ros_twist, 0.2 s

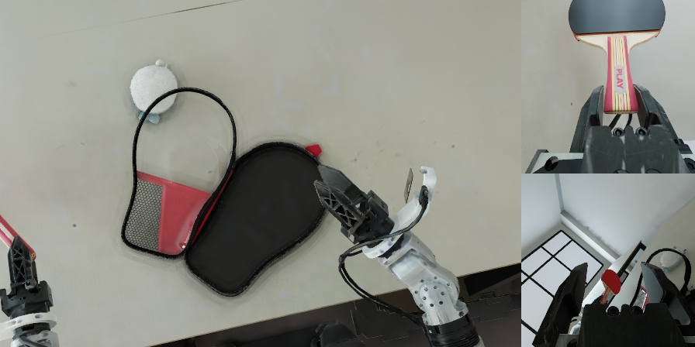R 321 -97 212, 75 57 34, 57 -29 -77, 61. L 352 338 106, 99 6 -9, 10 -17 98, 34. Camera 79 44 949, 34 -8 -94, -23 -97 0

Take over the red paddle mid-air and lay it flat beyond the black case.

right_twist: {linear: {x: 0.000, y: 0.000, z: 0.000}, angular: {x: 0.00, y: 0.00, z: 0.00}}
right_gripper: {position: 0.062}
left_twist: {linear: {x: 0.002, y: 0.031, z: -0.076}, angular: {x: 0.36, y: 0.41, z: 0.13}}
left_gripper: {position: 0.000}
